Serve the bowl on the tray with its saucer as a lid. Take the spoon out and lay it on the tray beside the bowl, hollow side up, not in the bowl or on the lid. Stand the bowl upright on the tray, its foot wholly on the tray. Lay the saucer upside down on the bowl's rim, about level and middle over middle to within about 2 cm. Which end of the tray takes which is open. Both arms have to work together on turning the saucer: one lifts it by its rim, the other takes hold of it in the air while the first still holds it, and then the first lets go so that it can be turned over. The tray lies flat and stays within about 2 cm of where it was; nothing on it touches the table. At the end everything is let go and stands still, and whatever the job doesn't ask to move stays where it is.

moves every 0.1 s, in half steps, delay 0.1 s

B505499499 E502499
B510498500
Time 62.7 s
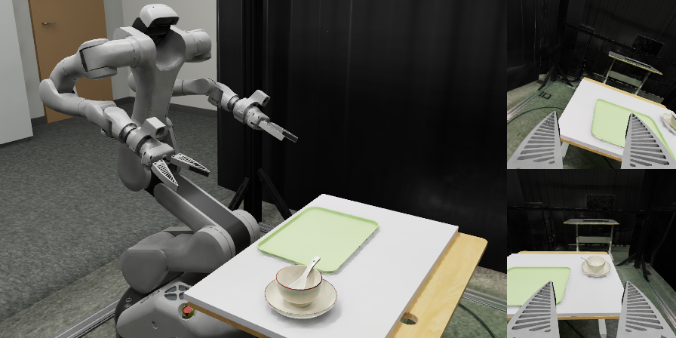C520 R461630579576535446443499418119e339588688 L535631686576539448458469415119e392588765 E500542

B514497500
B518496500
B519495500
B520494500
B520493500
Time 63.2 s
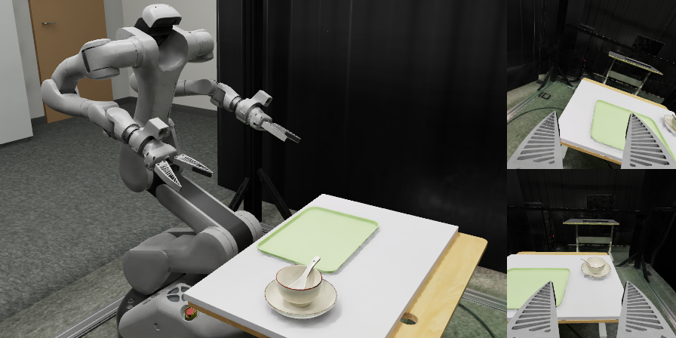C520 R463630576576535446443499418120e341588685 L538631684576539448458469415119e394588763 E500542

B521493500
B521493500
B521494500
B521494500
B520494500
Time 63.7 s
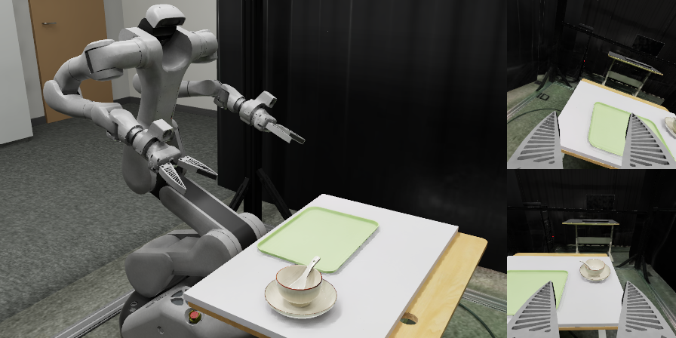C520 R467630571576535446443499418120e345588681 L542631679576538448458469415119e398588758 E500542

B520494500
B520493500
B520493500
B521493500
B521494500
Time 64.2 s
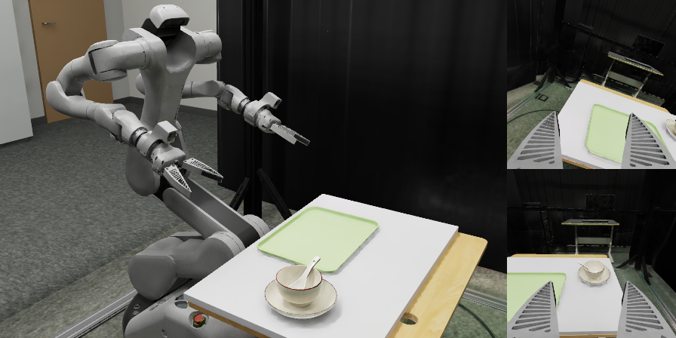C520 R471630567576535446443499418120e349588676 L546631675576538448458469415119e402588754 E500542

B521494500
B521494500
B520494500
B520494500
B520493500
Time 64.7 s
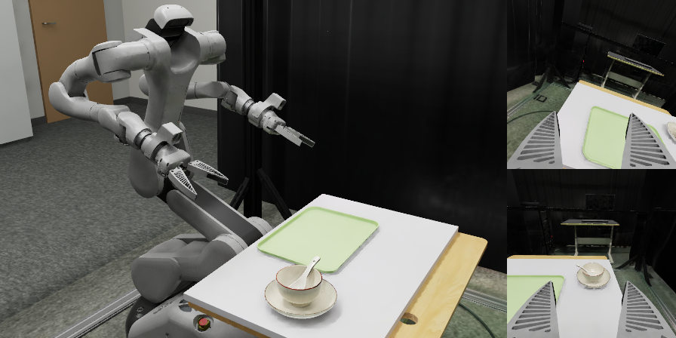C520 R475630563576535446443499418120e353588672 L550631670577538448458469415119e406588749 E500542

B520493500
B520493500
B521494500
B521494500
B521494500
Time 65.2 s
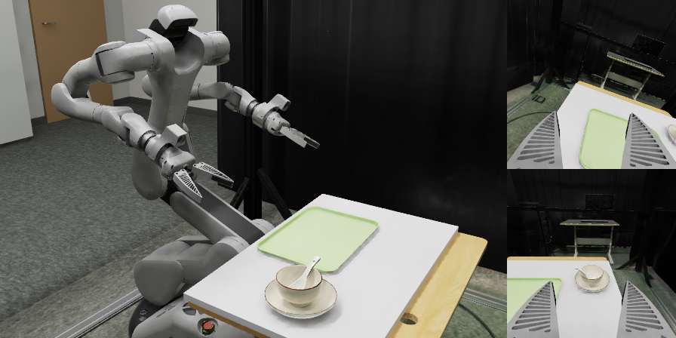C520 R479630558576535446443499418120e357588667 L554631666577538448458469415119e410588745 E500542

B516495500
B511496500
B506497500
hold
hold
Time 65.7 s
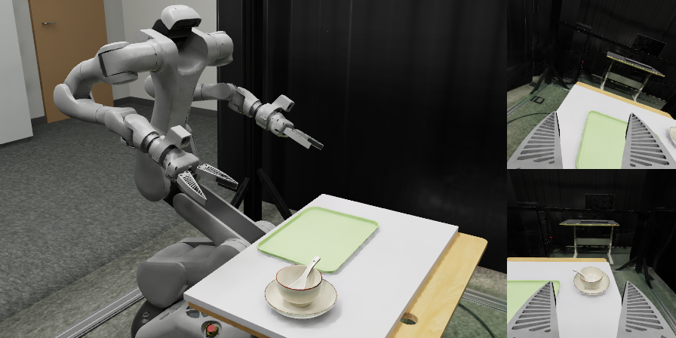C520 R482630555576535446443499418120e360589664 L557631663576538448458469415119e413588742 E500542

hold
hold
R524510488499484506460 L504508485504508502460
R547518477495468511460 L506516469508516502460
R580520461493450515460 L508522445514528503460e595576553
R598522451493438517466 L512530433517536503465e630594558
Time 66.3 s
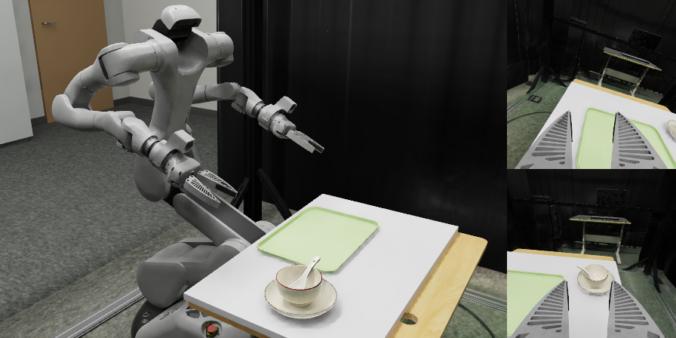C520 R487634553582540458456495410070e362599649 L557634659572542445452472417070e420594744 E500542

R610518441489432520475 L515534419521544502474
R612516437488430521500 L516536414522546504495
R609516432486430522500 L520534413521548502500
R607514430485430520500 L522534416523548501500
R604508422485432520500 L523536421524546503500
